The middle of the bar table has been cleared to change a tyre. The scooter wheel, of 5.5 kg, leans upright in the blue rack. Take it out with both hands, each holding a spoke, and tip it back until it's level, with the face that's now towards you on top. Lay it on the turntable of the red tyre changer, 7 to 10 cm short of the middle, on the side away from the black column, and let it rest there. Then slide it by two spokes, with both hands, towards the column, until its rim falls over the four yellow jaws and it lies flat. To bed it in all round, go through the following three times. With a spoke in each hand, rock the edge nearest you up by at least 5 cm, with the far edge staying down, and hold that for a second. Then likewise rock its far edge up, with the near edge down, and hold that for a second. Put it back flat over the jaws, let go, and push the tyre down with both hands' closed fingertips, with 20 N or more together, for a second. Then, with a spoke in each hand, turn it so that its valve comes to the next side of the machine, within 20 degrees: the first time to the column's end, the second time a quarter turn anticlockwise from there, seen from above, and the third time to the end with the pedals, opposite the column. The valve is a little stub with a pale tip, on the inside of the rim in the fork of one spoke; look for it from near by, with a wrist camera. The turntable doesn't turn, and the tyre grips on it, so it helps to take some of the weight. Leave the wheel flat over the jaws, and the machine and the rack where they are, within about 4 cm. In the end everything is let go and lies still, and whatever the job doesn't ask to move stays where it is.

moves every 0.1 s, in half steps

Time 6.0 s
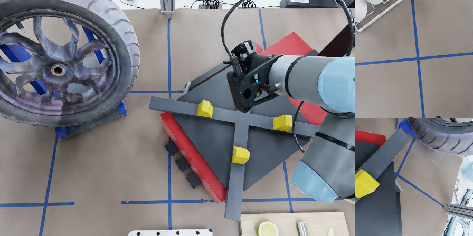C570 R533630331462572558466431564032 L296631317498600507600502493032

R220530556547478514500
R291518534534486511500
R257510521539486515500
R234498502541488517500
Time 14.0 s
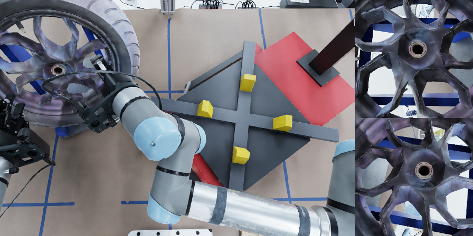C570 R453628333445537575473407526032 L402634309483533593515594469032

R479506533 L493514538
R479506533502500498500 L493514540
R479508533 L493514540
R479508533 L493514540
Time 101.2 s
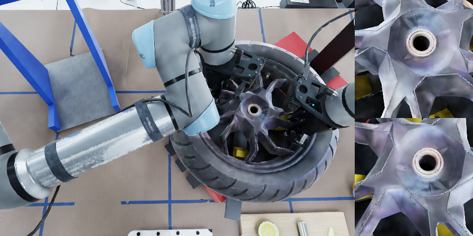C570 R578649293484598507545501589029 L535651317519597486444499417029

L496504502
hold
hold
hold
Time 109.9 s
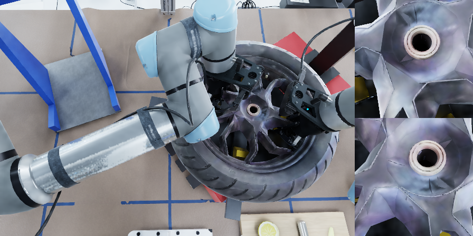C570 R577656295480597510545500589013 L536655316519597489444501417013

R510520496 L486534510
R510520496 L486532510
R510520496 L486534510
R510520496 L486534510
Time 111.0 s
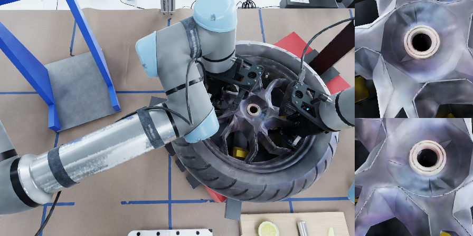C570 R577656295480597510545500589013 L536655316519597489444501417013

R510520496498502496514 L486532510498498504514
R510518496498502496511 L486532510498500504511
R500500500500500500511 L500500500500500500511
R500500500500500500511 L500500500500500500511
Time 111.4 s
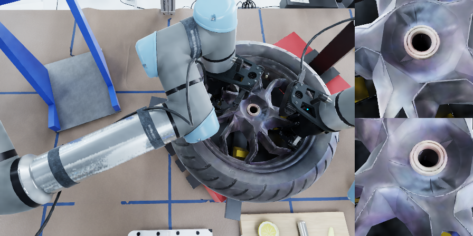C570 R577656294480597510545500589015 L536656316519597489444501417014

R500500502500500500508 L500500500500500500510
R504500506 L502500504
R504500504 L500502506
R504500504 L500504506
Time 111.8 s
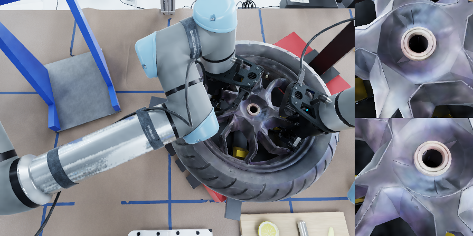C570 R576656294479597509544501590023 L536655315519597488444501417024

R504500504 L500502504
R504500504 L500502504
R504500504 L500502504
R504500504 L500504504
R502500504 L500504504
R502500504 L498504504
R502500504 L498504504
R504500504 L498504504
R504502504 L498506504
R504502504 L498506504
R502502504 L498506504
R502500504 L498506504
R502500504 L498506504
R502500504 L498506504
R504500504 L498506504
R504502504 L498506504
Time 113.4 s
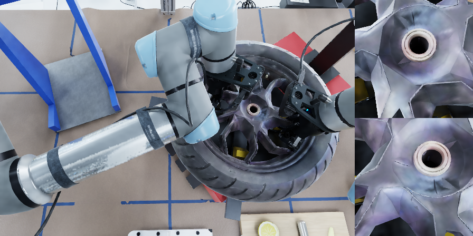C570 R576656294480597509545501590023 L536655315519597488444501417024

R504502504 L498506504
R502502504 L498508504
R502500504 L498506504
R502500504 L498506504
R502500504 L498506504
R502500504 L498508504
R504502504 L498508504
R504502504 L498508504
R504502504 L498508504
R502500504 L498508504
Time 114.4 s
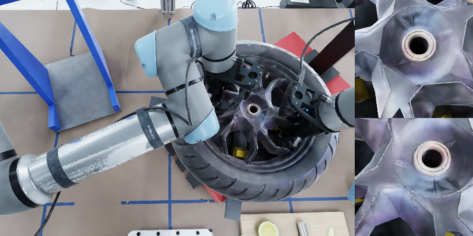C570 R576656294480597509545501590023 L536655315519597489444501417024

R502500504 L498510504
R502500504 L498506502
R502500504 L498506502
R504498504 L498504504
R504496504 L498502504
R506492504 L496498506
R506490504 L496496506
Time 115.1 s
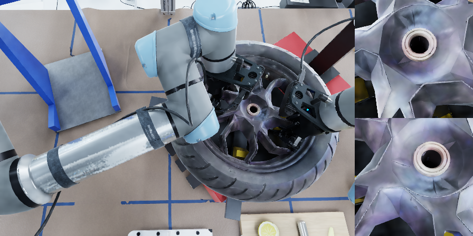C570 R576655294480597509545501590024 L536655316519597488444501417024

R506488504 L496494506
R506488502 L496492508500500502500
R506488502 L494490508
R506488500 L494490508
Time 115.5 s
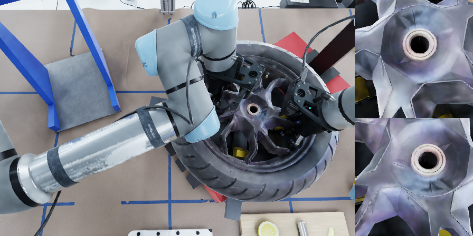C570 R577654294480597510545500589024 L536654316519598488444501417024

R506488500500502498500 L494490508500500502500
R506488500 L494490508
R506488500 L496488508500498502500
R506488500 L496488508
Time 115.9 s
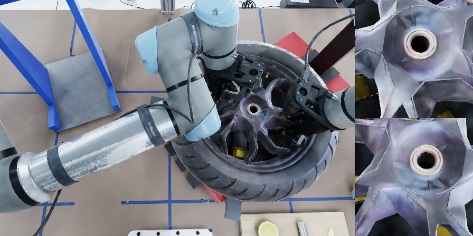C570 R577652294480598510545500589024 L536653316518598488444500417024

R504488502 L496488508498498502500
R504488502 L494488508
R504488502 L494490508
R504488500 L494490508500500504500
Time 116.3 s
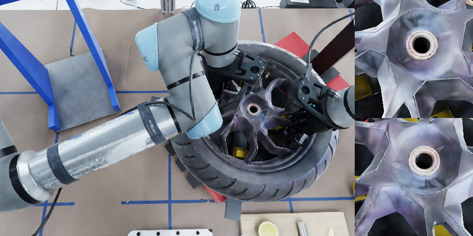C570 R578651295481598510545500589024 L536651317518598488444499417024

R502490500500500498506 L492494508500500502505
R502494500500500498506 L492496508500500502505
R500496500500500498506 L490500510500500502505
R500498500500500500506 L492500508500500502505
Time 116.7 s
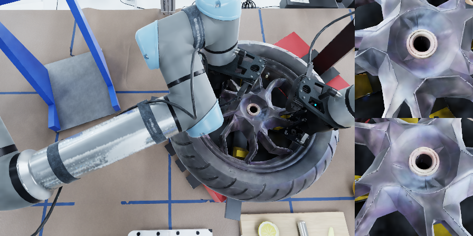C570 R578650294481598510545500589029 L535651317517598487444499417028

L492500508
L494502506
L494502506
L496502506
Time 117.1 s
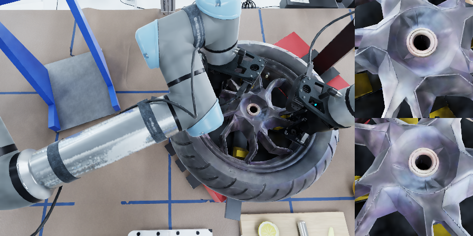C570 R578650295481598510545500589030 L535651317516598487444499417029

L496500506
L496500504
L498500504
hold
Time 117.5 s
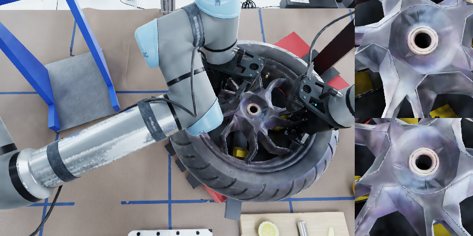C570 R578650294481598510545500589030 L534651318516598487444498417029

hold
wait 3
R500502500500500498495 L500498498502500498495
R498504500500500498495 L500498498502500498495
R498506500500502498495 L502498496504500496495
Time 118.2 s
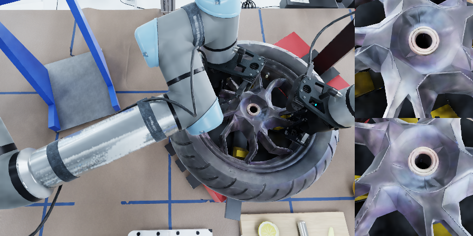C570 R578650295481598510546500589028 L535650318517598488444499417028

R496506500502500498490 L498502496502498498490
R496506500502500500494 L498506496502498498494
R496502500500500500493 L498506496500498500493
R498500500500500500493 L498504496500500500493
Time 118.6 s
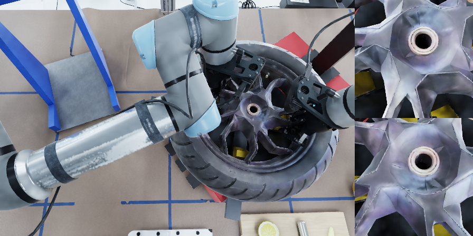C570 R578650295482598510546499589021 L534650318518598489445501417021

R498498500500500500493 L500502496500500500492
R498498500500500500494 L500500498500500500494
L500500498500500500495
hold
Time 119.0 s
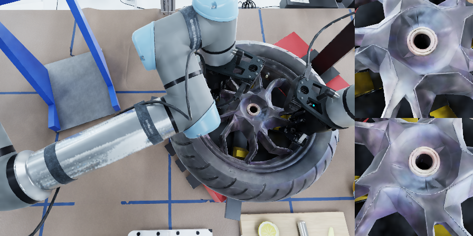C570 R578650294482598510546499589016 L534650317518598489445501417015

hold
hold
R500498502502500500486 L500500500498500500486
R500498502500500500486 L500500500498500500486
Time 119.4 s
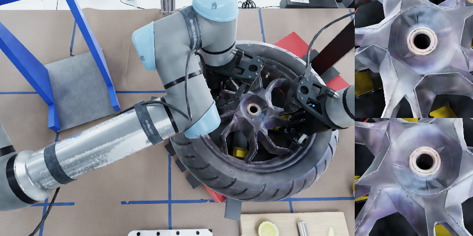C570 R578650294482598510546499589014 L534650317518598489445501417014

R500498502500500500486 L500500500498500500486
hold
hold
hold
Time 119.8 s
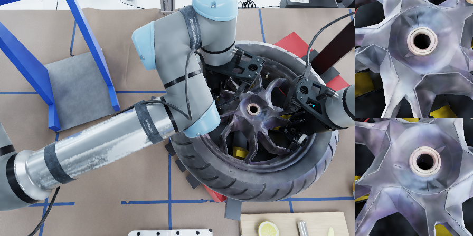C570 R578650294482598510546500589014 L534650317518598489445501417013

hold
R496496508 L498494508
R493492514 L499488514
R491490516 L499486518
R491488516 L499484518
R493488514 L501482516
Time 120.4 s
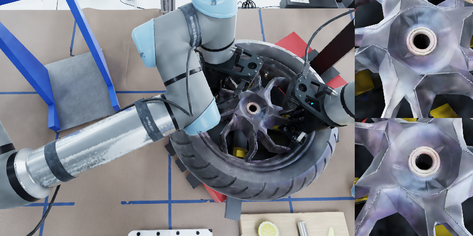C570 R577650295483598509546500589014 L534650318517598488445499417013

R492486508 L502480512
R500500500500500500490 L500500500500500500490
hold
R500510500 L500510500
R500520500 L500520500
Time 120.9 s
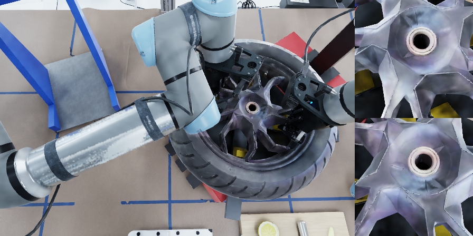C570 R577650296483598509546500589014 L534650318517598487445499417013

R500530500 L500530500
R500526500 L500528500
R502524498 L500536500
R504522498 L498532500
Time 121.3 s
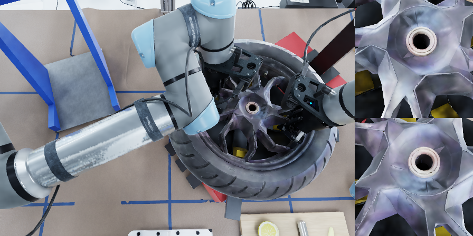C570 R577651296482598510546500589014 L534651318518598488445500417013

R506518498 L496540500
R506528496 L498540502
R506528496 L496536500
R506526496 L494530500
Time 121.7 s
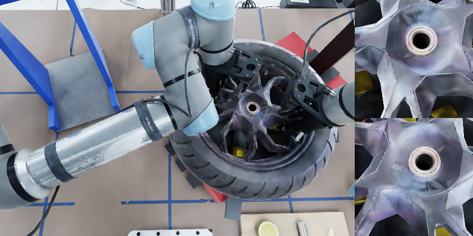C570 R577651296482598510546499589014 L534652318518598488445500417013

R506520496 L494540500
R506530496 L494536500
R506530496 L494536500
R506526496 L494536500
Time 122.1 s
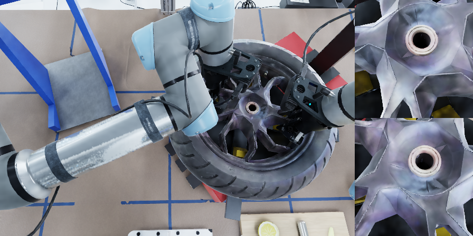C570 R577652296482598510546499589014 L534653318518598488445500417014

R506526496 L494532500
R506524496 L492522500
R508524496 L492522500
R506524496 L492522502
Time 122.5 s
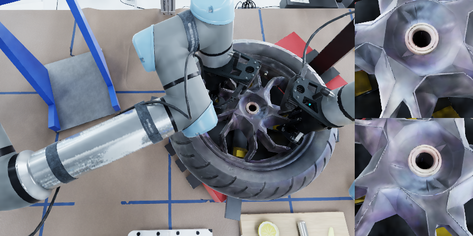C570 R577652296482598510546499589014 L534654318518598488445500417013

R506524498 L492522502
R506524498 L492520502
R506522498 L492520502
R506522498 L492520502
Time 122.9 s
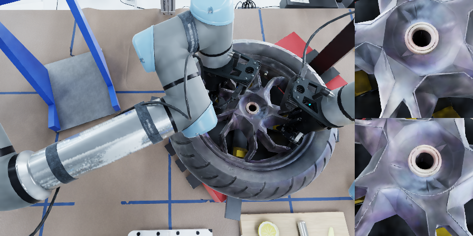C570 R577652296482598510546499589014 L534654318519597488444500417013

R506522498 L492520502
R506522498 L492518502
R508518496 L492518502
R508518496 L492518502
R508518496 L492518502
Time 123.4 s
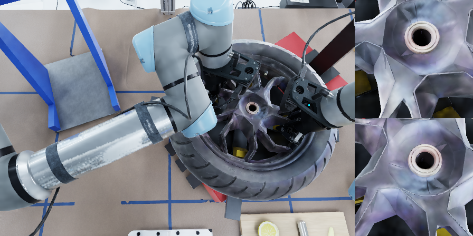C570 R577653296482598510546499589014 L534655318519597488444500417013

R508518496 L492516502
R508518496 L492516502
R508518496 L492516502
R508518496 L492514502
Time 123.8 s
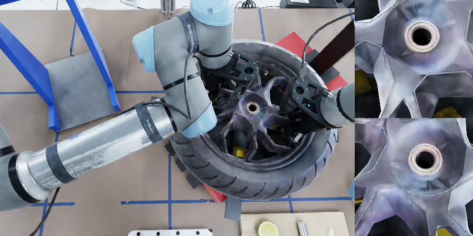C570 R577653296482598510546499589014 L534655318518597488444500417013

R508516496 L492514502
R508516496 L492514502
R508516496498502498514 L492514502500500502514
R500500500500500500510 L500500500500500500511
R500500500500500500510 L500500500500500500511
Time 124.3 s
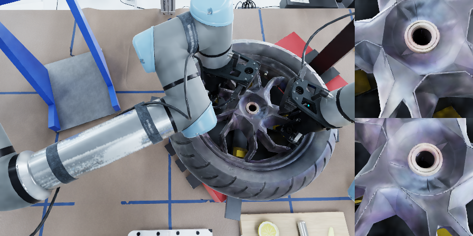C570 R577653296482598510546499589015 L534655318518598488444500417014

R500500500500500500510 L500500500500500500511
R500500500500500500508 L500500500500500500510
hold
hold
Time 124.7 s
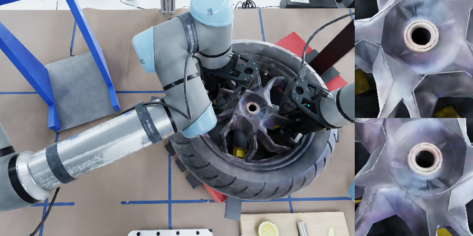C570 R577653296482598510546499589024 L534655318518598488445500417024

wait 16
R500498500 L500496500
R500496500 L500494500
R500494500 L500490502
R500492500 L500488502
R502490500500498502500 L498486502
R502490500 L498484502
R502490500 L498482502500498502500
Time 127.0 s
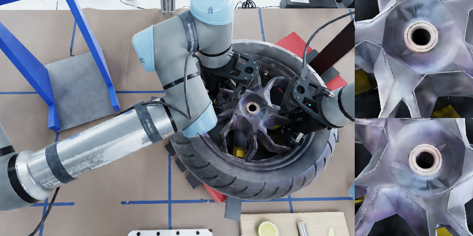C570 R577652296482598510546499589024 L534654318518598488444500417024

R502490500 L498482502
R502490500 L498482502
R502490498 L500482504
R502490498498498500500 L500482504
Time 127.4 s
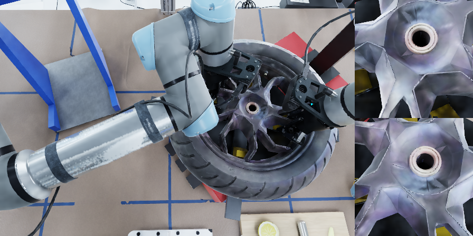C570 R577651296481598510545500589024 L534653318517598488445499416024

R502492498 L500482504
R502492500 L498482504
R502490500 L498482502500500502500
R500492500500498500505 L500484502500500502505
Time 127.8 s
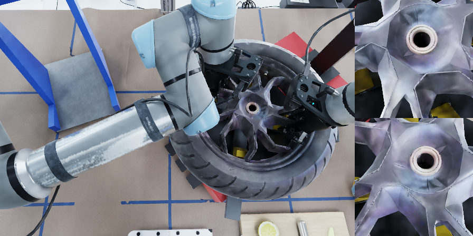C570 R577650295481598509544500590024 L534651318517598488445499416024

R498494500500500500505 L502488500500500502505
R498496500500500500505 L502490500500500500505
R498498502500500500505 L502492500500500500505
L502494500
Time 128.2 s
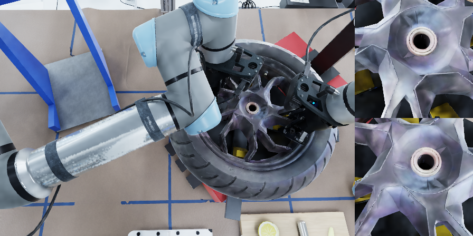C570 R577650295481598509544500590029 L534650318517598488445499416029

L500494500
L500496500
hold
hold
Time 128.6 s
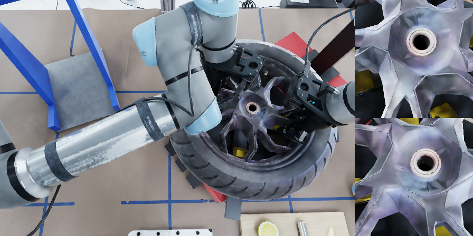C570 R577650296481598509544500590029 L534650318517598488445499416029

hold
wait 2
R500502500500498500495 L500504500502498500495
R500502500500496500495 L502506500502496500495
R500504500500496500495 L502506500502494498495
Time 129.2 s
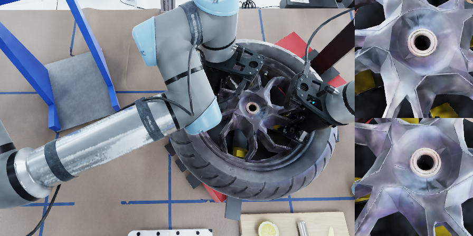C570 R577650296481598509544500590027 L534649318517598488446500416028

R498504500502496500490 L502510500502496498490
R498504500502496500495 L500512498500496500494
R498502500502498500493 L498508498500498500493
R500500498500500500493 L498506496500500500493
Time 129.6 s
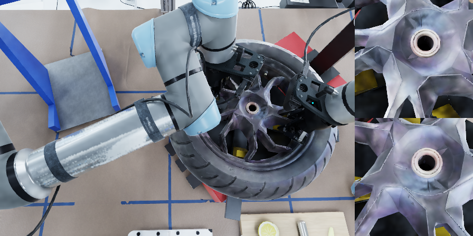C570 R577650296481598509542500591020 L534650319518598489447500415020

R500500498500500500494 L498506496500500500493
R500498498500500500494 L498504496500500500495
L498504496
L498504498
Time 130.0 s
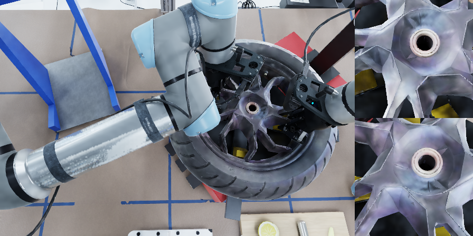C570 R577650296481598509542500591015 L534650318518598489447500415015

L498504498
L494502494
R500500500500500500486 L494504494498500502486
R500500500500500500486 L494504494498500502486
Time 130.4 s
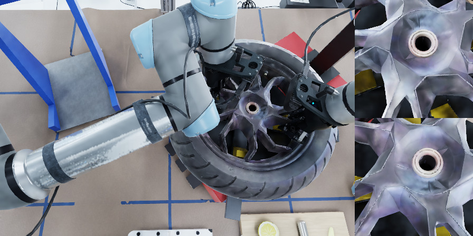C570 R577650296481598509542500591014 L534649318518598490447501415014

R500502500500500500486 L494504496498500502486
L496504496
L496504496498500500487
L496504496498500500487
L496504496498500500487
L496504496
L496504496
L496504496
L496504496
L496504496
L496504496
L496504496
L496504496
R500500500 L498502496
R498498500 L498500496
R498496500 L500496498
R498494500 L500494498
